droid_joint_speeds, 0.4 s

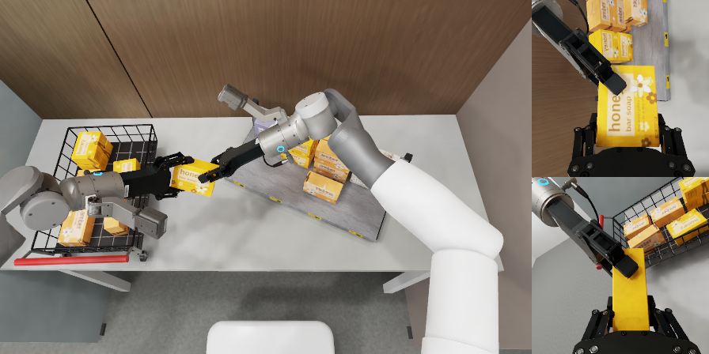R joints 88 17 -88 -59 84 42 57, 462 123 269, -24 89 -40, 85 -1 -53, 34. L joints 39 107 -37 -111 -22 -19 -32, 458 168 270, 47 -68 -56, -51 32 -80, 63. Camera 139 -25 879, 45 3 -89, 0 -100 -3

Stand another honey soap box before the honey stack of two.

[0.00, 0.00, 0.00, -0.01, 0.00, -0.01, -0.01, 1.00, 0.00, 0.00, -0.01, 0.00, 0.00, -0.01, 0.00, 0.00]
